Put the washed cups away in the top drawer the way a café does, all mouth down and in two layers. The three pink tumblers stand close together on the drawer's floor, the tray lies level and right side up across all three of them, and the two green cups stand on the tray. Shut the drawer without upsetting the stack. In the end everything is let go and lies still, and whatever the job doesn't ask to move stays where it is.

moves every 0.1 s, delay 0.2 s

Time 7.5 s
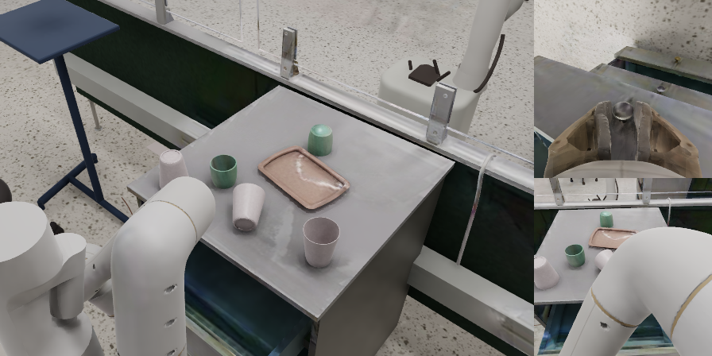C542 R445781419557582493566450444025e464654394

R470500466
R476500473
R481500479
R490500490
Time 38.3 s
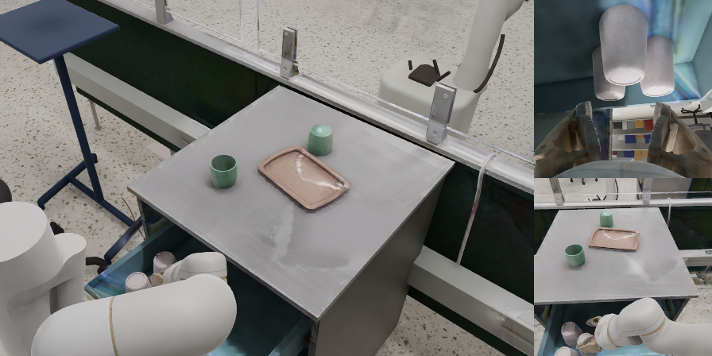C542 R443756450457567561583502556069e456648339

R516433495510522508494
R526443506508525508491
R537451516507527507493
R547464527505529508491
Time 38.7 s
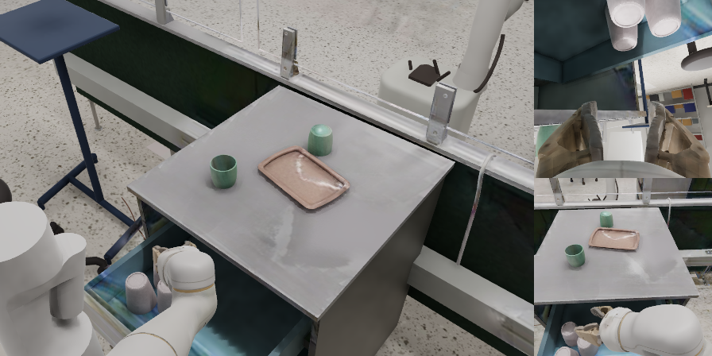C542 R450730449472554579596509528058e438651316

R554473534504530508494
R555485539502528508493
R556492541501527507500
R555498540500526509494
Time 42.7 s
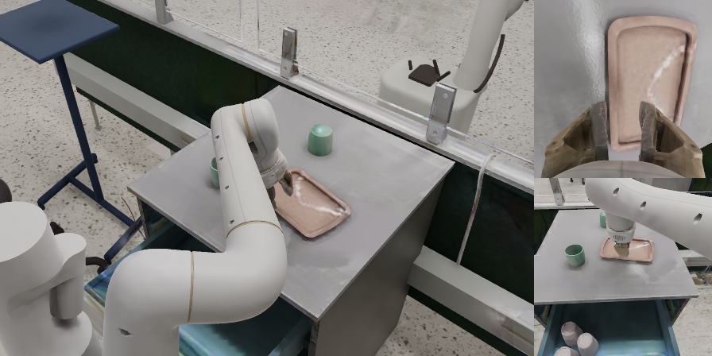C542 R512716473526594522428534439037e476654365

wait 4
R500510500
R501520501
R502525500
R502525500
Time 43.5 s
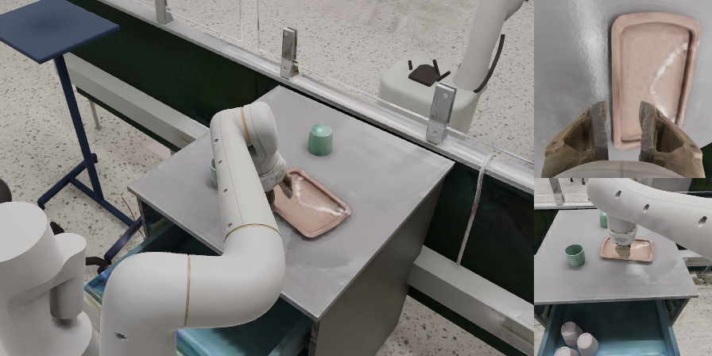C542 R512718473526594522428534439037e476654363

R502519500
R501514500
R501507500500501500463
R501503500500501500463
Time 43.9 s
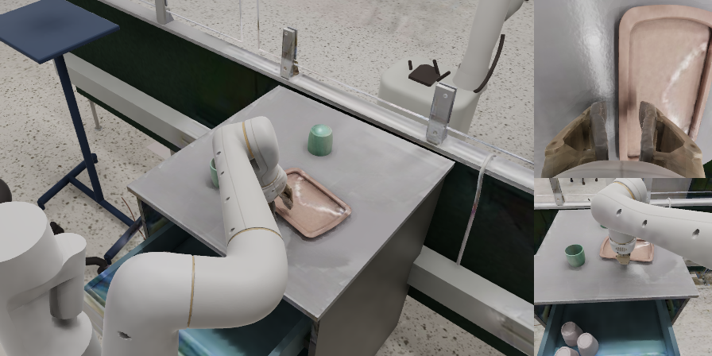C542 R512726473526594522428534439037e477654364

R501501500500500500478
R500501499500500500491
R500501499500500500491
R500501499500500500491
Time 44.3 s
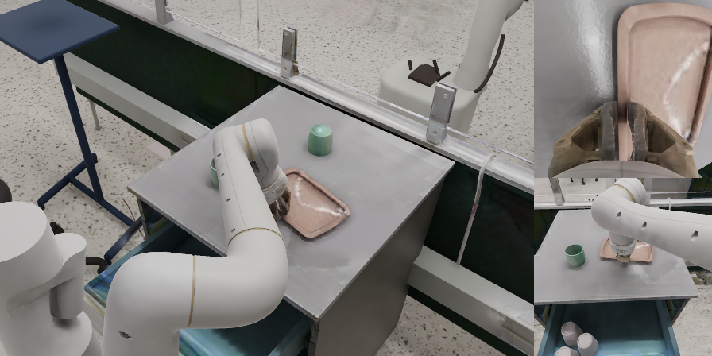C542 R513727473526594522428534440010e477654364

R500489500501500499491
R500477500501500498491
R500466500502500497491
R501464500503500497491
R501476499502501498491
R501490499
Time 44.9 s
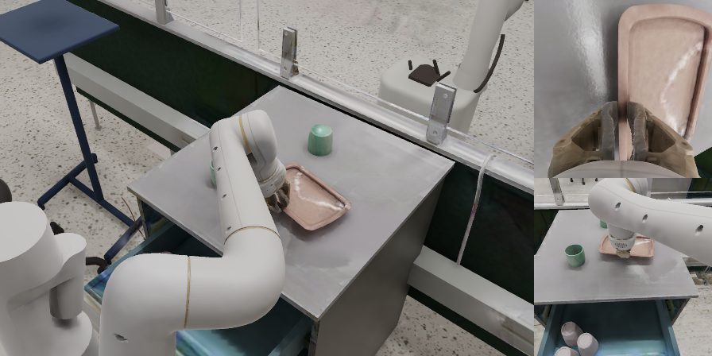C542 R512719473528593524429537440010e476654363

R500497500
R501497500
R501497499
R502497499
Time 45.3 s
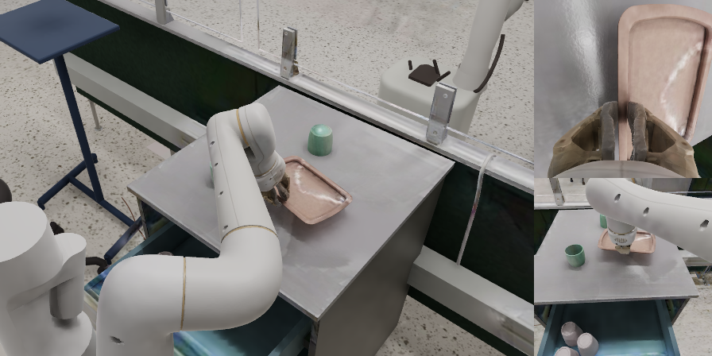C542 R512716473529592525429538441010e475653362

R501497500
hold
hold
hold
hold
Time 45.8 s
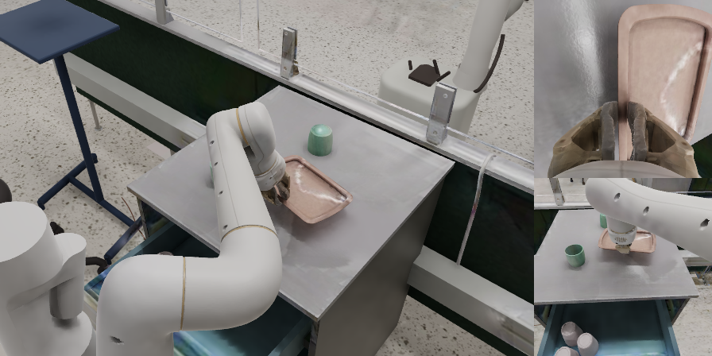C542 R512715473529592525429539441010e475653362

R492497488498495501491
R483495477496491501491
R473492463495486502491
R465490456493481503491
R460488452493478503491
R455490451493475503491
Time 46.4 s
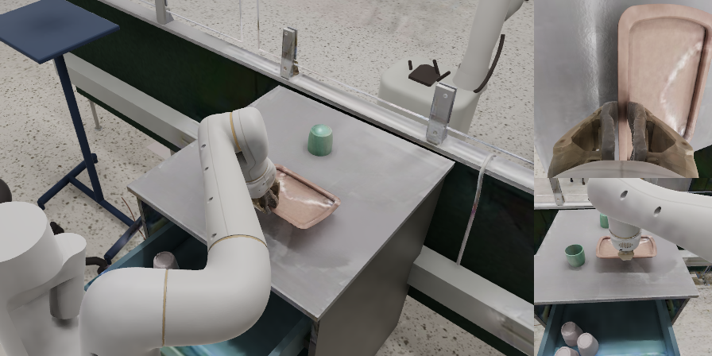C542 R504713462522595523440532427010e468651353

R450491452495470503491
R446493455496467503491
R441496464499463502491
R437499470501459502491
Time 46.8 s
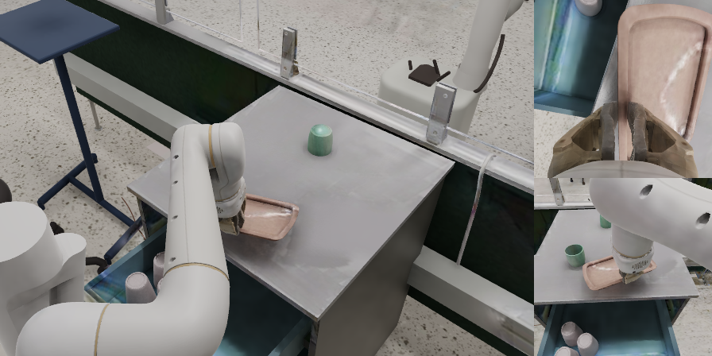C542 R487710445510598520469522407010e455648339

R435504477503456502491
R434509484505455503491
R441519489504460505491
R449527493503465506491
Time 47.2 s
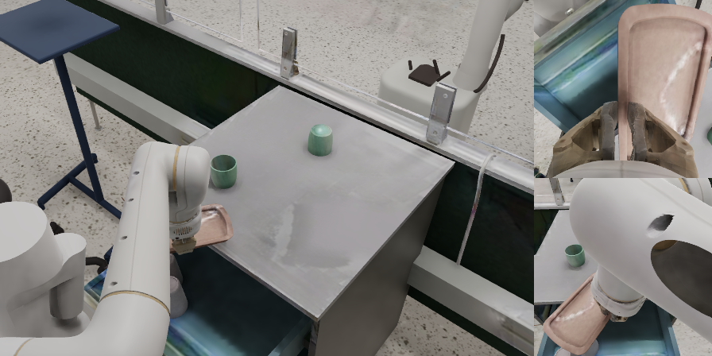C542 R457711431490597520536523409009e436647325

R465537499501478507491
R478543503500488508491
R492554510500493508491
R500561517501497506491
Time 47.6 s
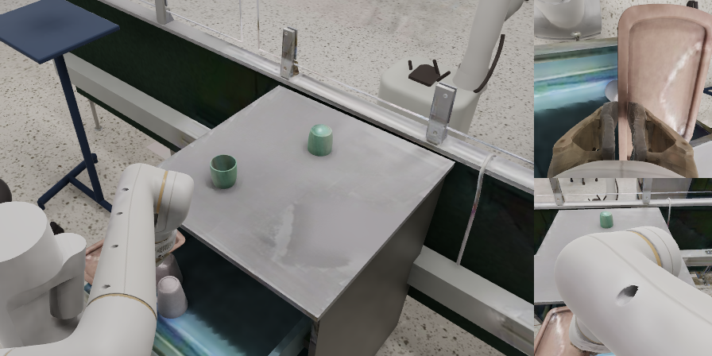C542 R439723428473595516567530433010e435647324

R511558525504498502491
R519551531508497498491
R520544529507498498491
R518540525504499498491
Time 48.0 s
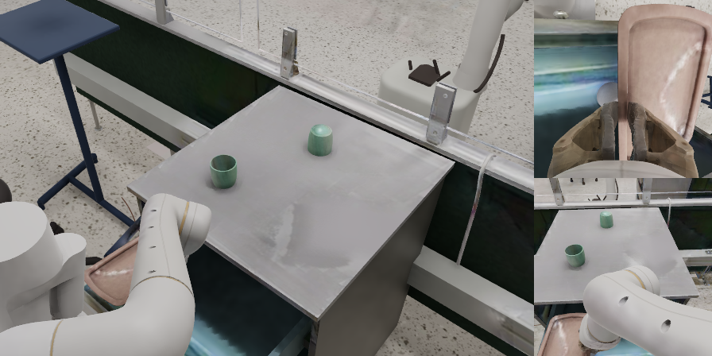C542 R441745437469593520570537438010e447647334

R512537518
R506536510
R503528504
R500521501
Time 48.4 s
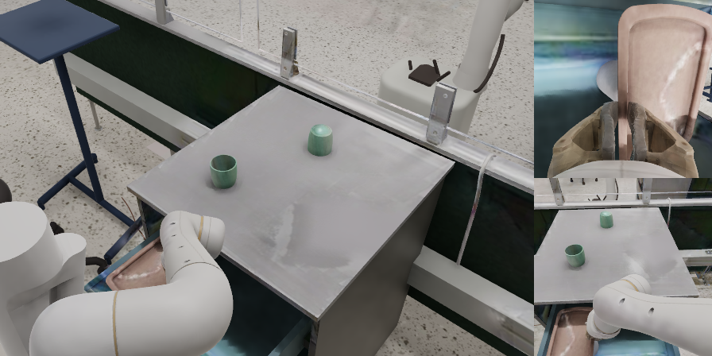C542 R447758445472592525572538442010e458648344

R499511501500500501522
R499506499499500501522
R499502500500500501516
hold
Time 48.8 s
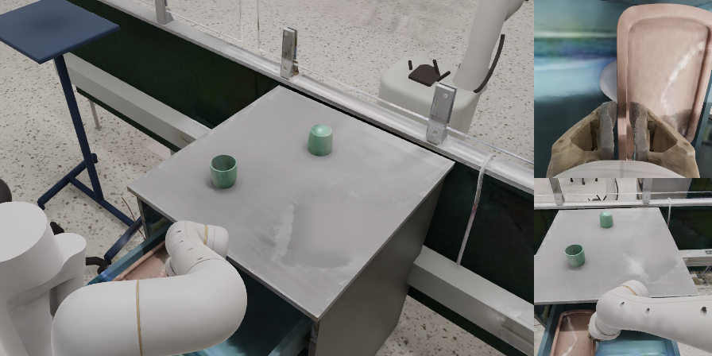C542 R448766447471592525571538441021e463649349

hold
hold
hold
hold
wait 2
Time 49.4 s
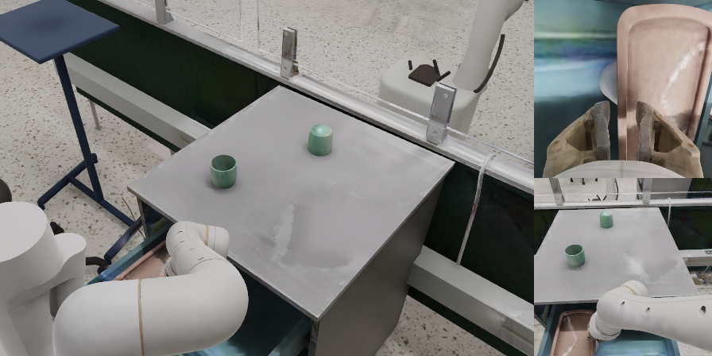C542 R448767447470592525571539441030e464649349

hold
R503489497
R506477495
R508461495504499498525
R509452496507498496525
R505439502516497492540
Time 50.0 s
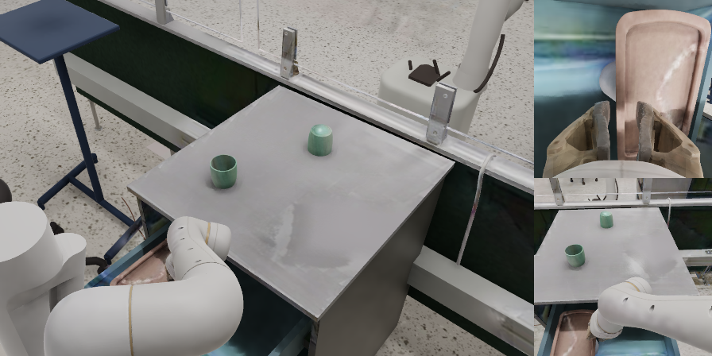C542 R449763446470592525571539442030e461649347

R501431508523496489533
R498429515527497487540
R496431520527498486525
R502444526526498486521
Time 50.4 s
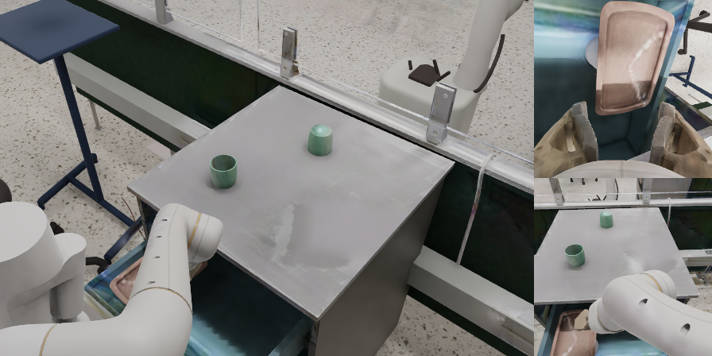C542 R450737448477586546579544458088e441647329

R509455532525497486511
R518471541523497486506
R524480548522496486500
R528492545520496485500
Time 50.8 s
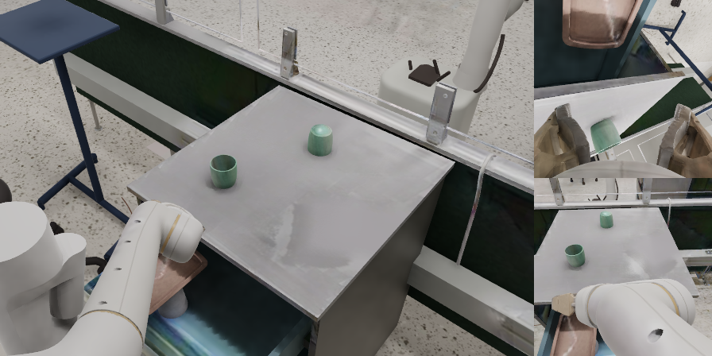C542 R452715460490565575589539478114e430647321

R529497542518497483500
R529500538517498481500
R531502535517499482500
R528505527514499485500
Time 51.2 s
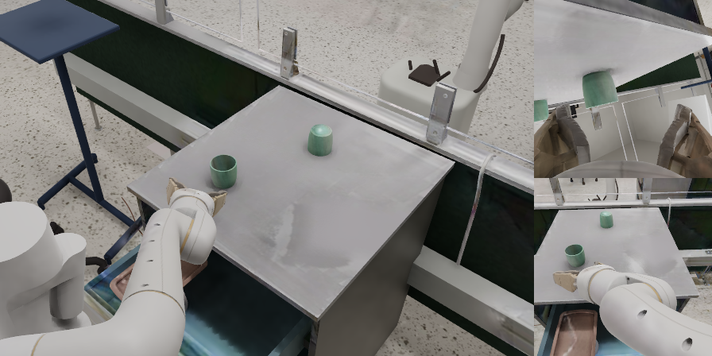C542 R464710479500540592598519492115e443647329

R522507521510499488500
R512505511505499494500
R504505503
hold
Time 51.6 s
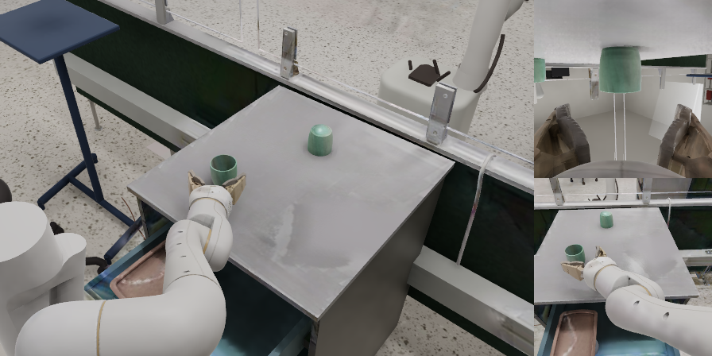C542 R473710489505522597600500495115e455648340

hold
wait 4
R500506507
R501512513
R500520521
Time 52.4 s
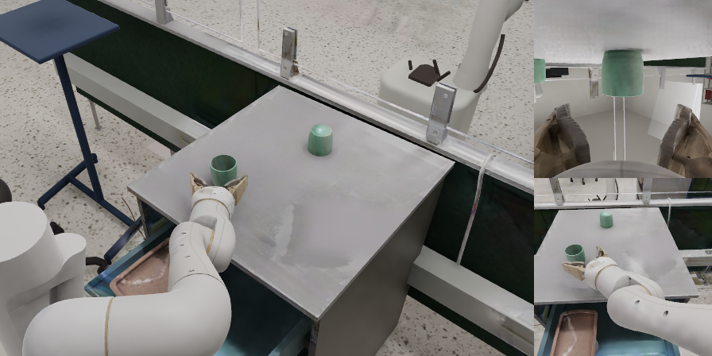C542 R475711490505521598600499495115e458648343

R500522526
R500522527
R501518525
R500512520
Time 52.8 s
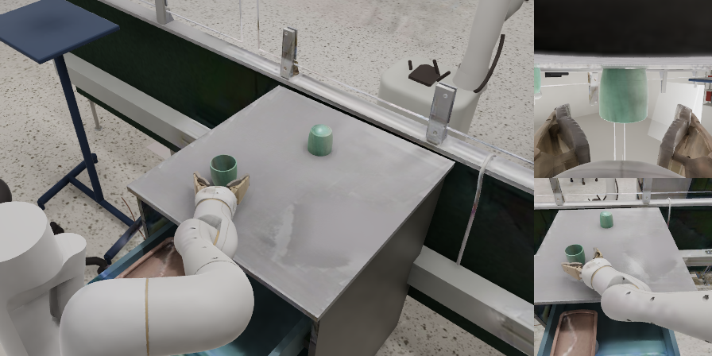C542 R475718498505521598600498495115e466650352

R500508515
R500503508500501501460
R500501503500501501460
R500499501500500500460
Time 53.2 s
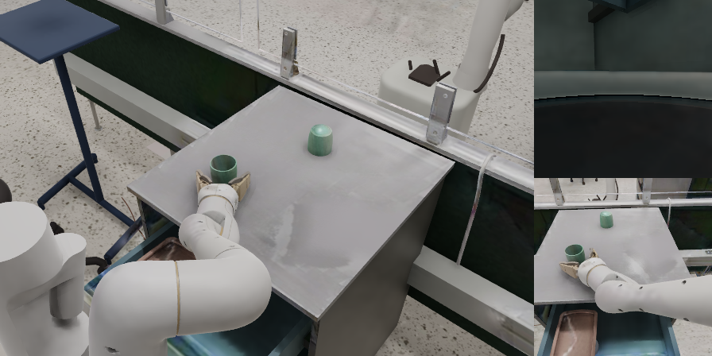C542 R475723505505521598600499495108e473653360

R500499501500500499460
R500499501500500500460
R500499500500500500460
R500499500500500500460
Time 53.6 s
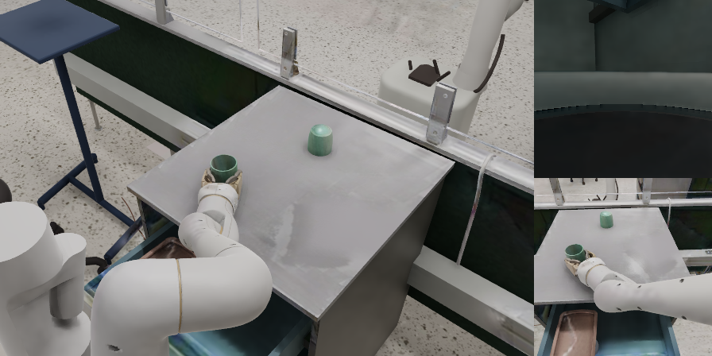C542 R475723505505521598600499495066e473653361

R500499500500500500460
R500488500
R500476500
R499466500
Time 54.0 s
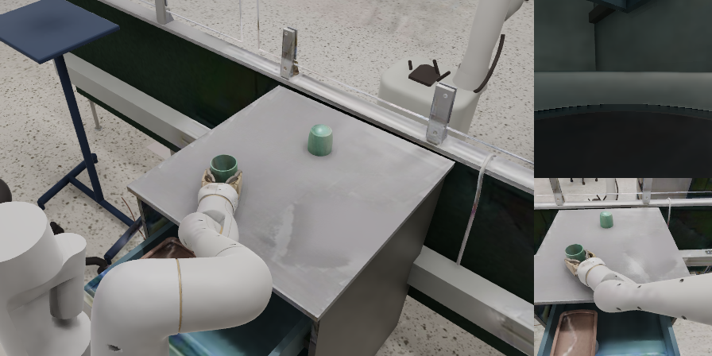C542 R475723505505521598600500494066e472652360

R498464500
R498477500
R499490501
hold
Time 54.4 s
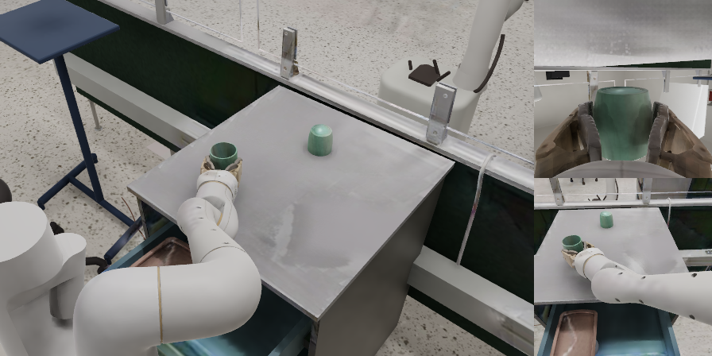C542 R476713505506522597600500494066e468650355

hold
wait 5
R490501494497500510508
R481502489494501520500
R471500482491501529500
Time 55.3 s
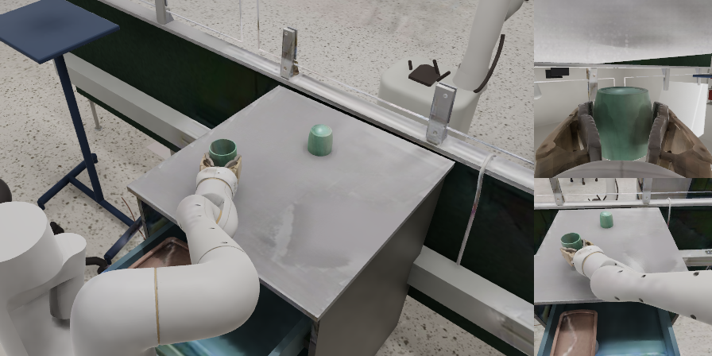C542 R475711505505522597600503494066e467650354

R464501478488501536500
R461499475487501539500
R459498473487501541500
R460498470485502542500
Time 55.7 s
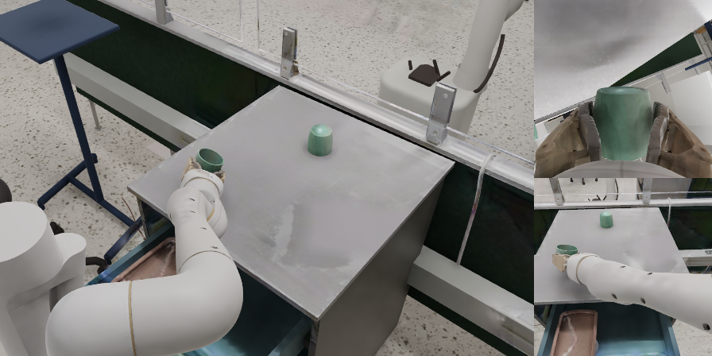C542 R464713499495536593591540490067e462648348

R463500468484502542500
R462501465484500540500
R464502463483500541500
R468510463481501541500
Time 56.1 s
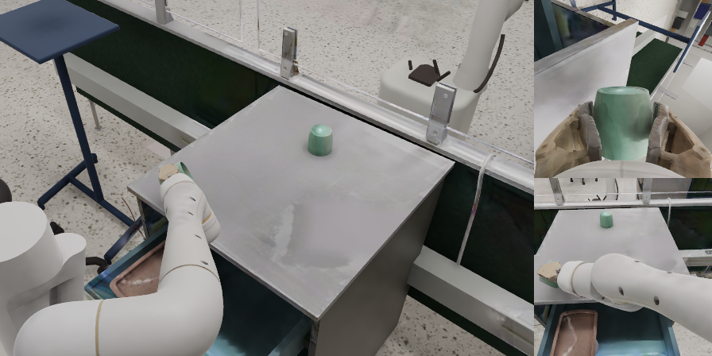C542 R446713487469545584550582474067e454647340

R471519464479501541500
R475529466477502540500
R479536467476502539500
R483540471475503539500
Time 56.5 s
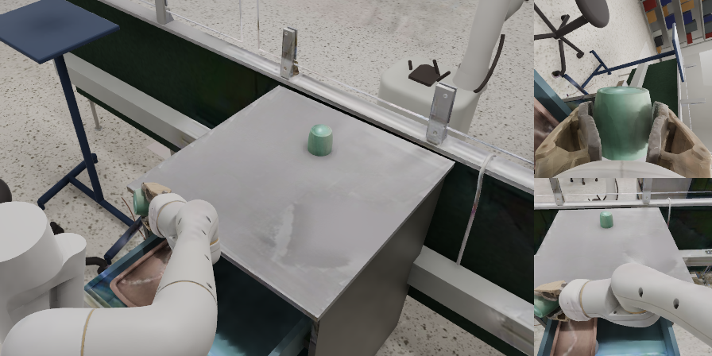C542 R432715472443539572497586450067e451648337

R486541475474505539500
R489541479474506537500
R492540483473506535500e541517525
R494541488479505527500e542520526
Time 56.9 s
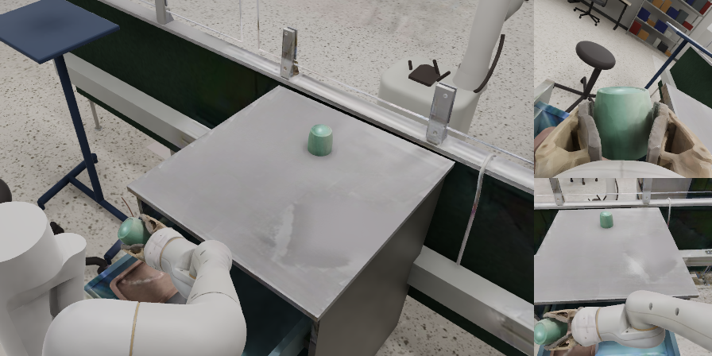C542 R425729461427526564453549426067e462651342

R495544491485503518500
R497541495492502509500
R499537498497500503500
R499527499
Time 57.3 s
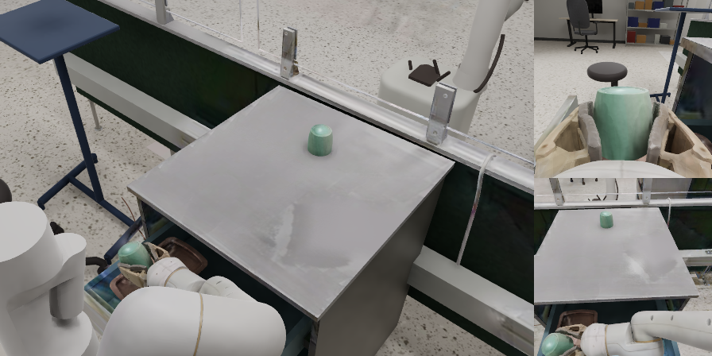C542 R423745456424516563437504423067e479659351

R499520498
R502514496
R504510495
R505510494
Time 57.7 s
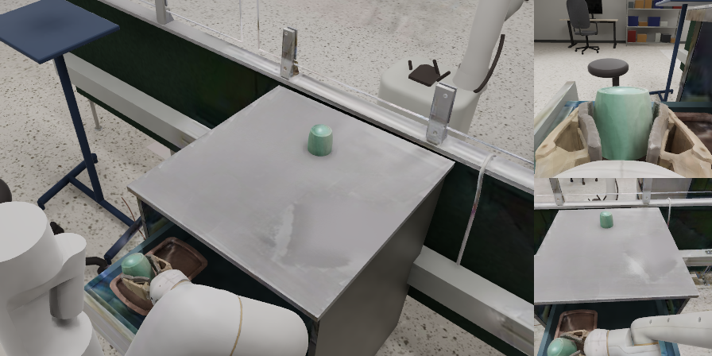C542 R423756456424515563437501423067e490668357

R505509493
R504508494
R503507495
R502506496499500500514
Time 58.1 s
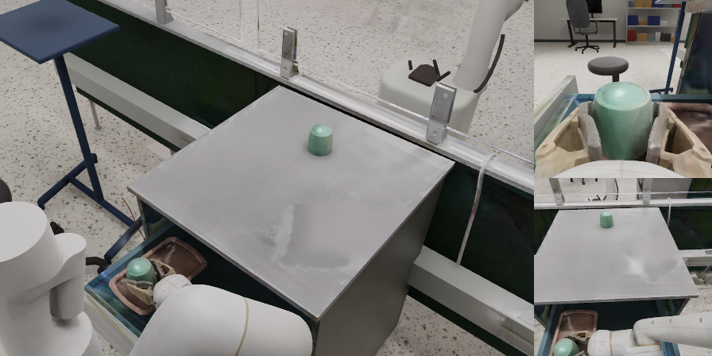C542 R425759454424515563437501423067e492669357

R501506496499501500513
R500504497499500500508
R500503498
R500502499
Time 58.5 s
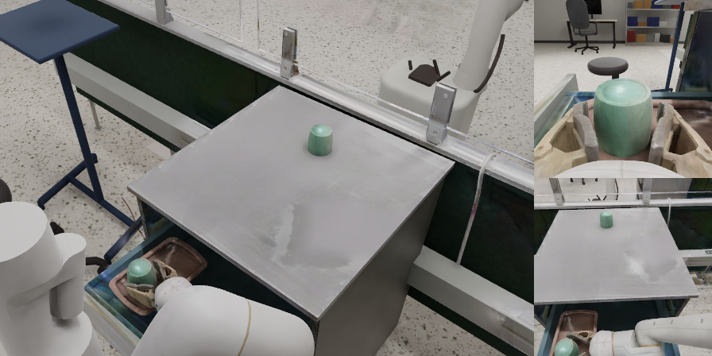C542 R426760453424515563436501423078e492670357

hold
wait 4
R499489499
R499477500
R500464500
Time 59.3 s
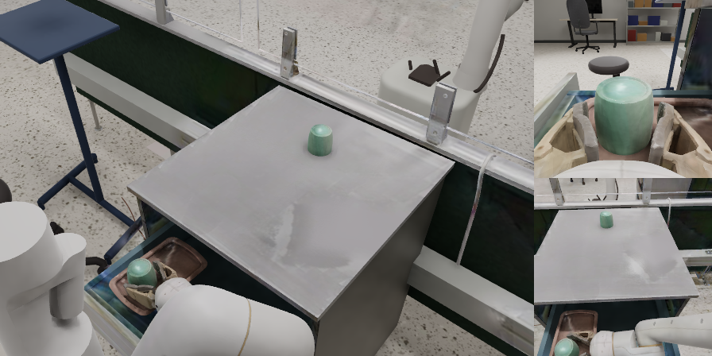C542 R426760453424515563437500423079e491669357

R501458501502500498500
R506451505509495492511
R510447508515490488511
R519448514517488484514
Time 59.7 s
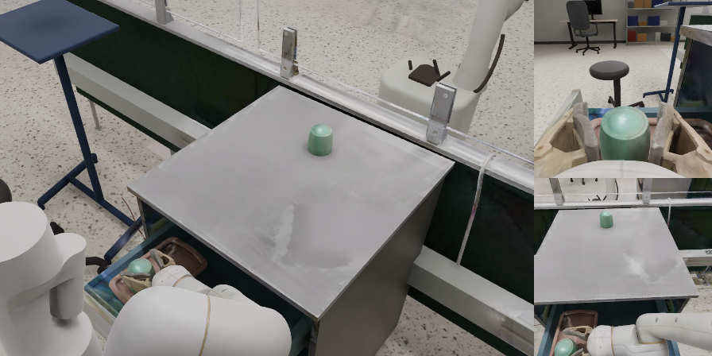C542 R426746453423516562438502422081e480660351

R525450518517487481509
R536454527516488479512
R544459533515490478508
R550467537513492478510
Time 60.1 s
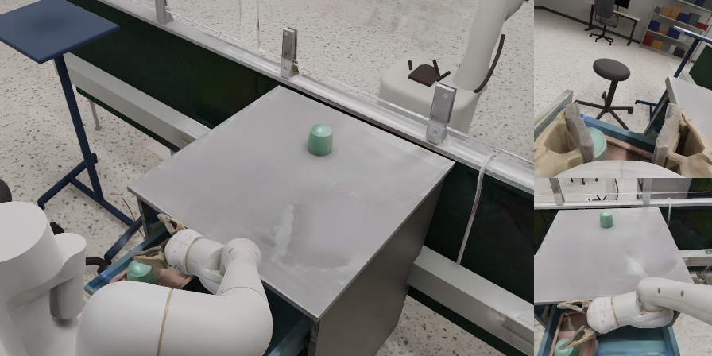C542 R435727459418523552457533416098e471653349

R552473538511494478507
R553479540509495477508
R553481540508495477505
R552484542507495476500
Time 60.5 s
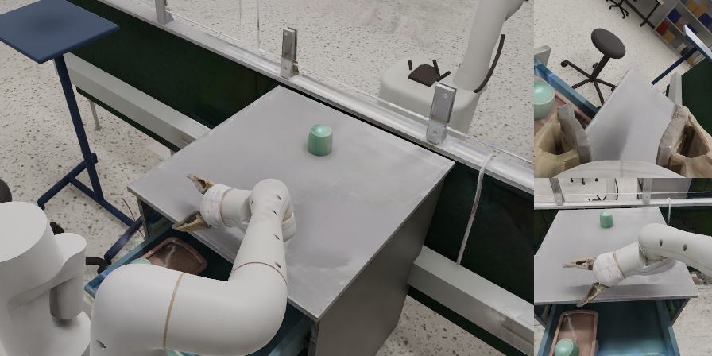C542 R456714473423542549481558421110e474652356

R553488543506496475500
R552490545505496475500
R552492545504496475500e514510541
R552495545502495473500e512511545
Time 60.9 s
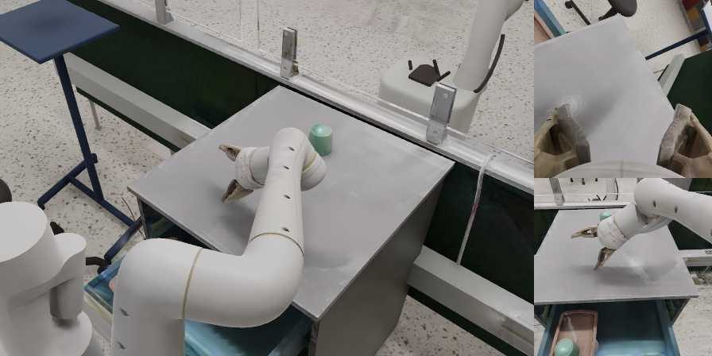C542 R478708490440562550510568427113e479654369

R554498544500496471500
R552499545498495469500
R551499545497494468500
R552500546495494467500
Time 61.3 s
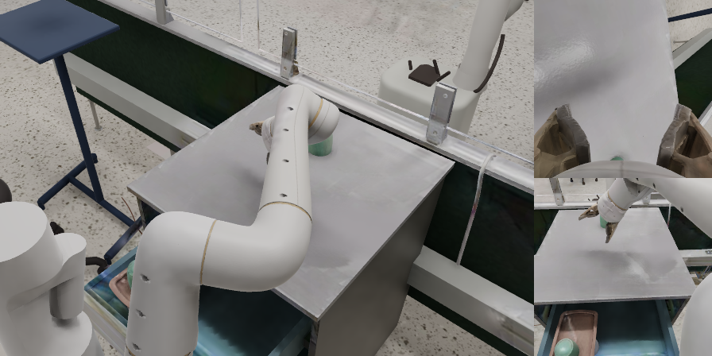C542 R502705507468581549541559430113e482658387

R552501545494494466500
R545503541493495469500
R540504535493496472500
R531504528494497478500
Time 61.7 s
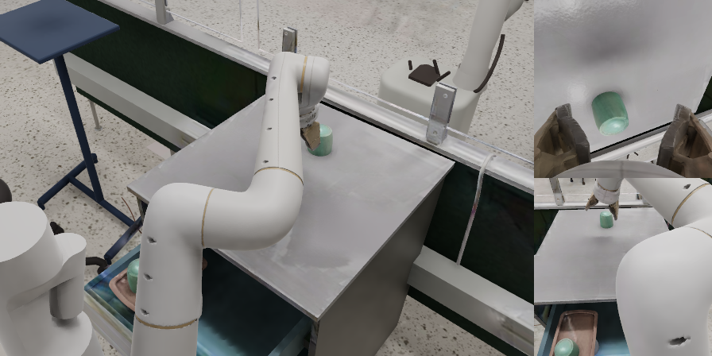C542 R524704525508590543569527432113e479663409

R523504521495497483500
R512504511497499491500
R503503504
hold
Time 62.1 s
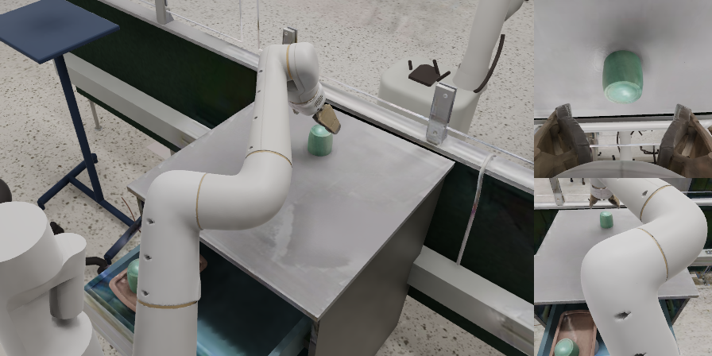C542 R536705534531587538575502434113e476668423

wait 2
R502511503
R504522505
R505534506
R507538506499499500500
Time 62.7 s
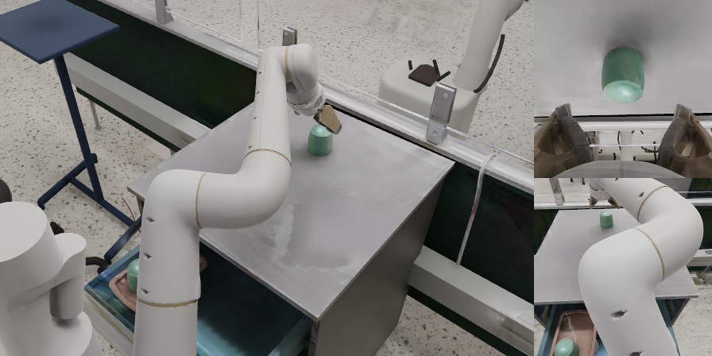C542 R537707536534586538575500434113e476668424

R505532504
R504523503
R502512502499500501460
R501506500499500501460
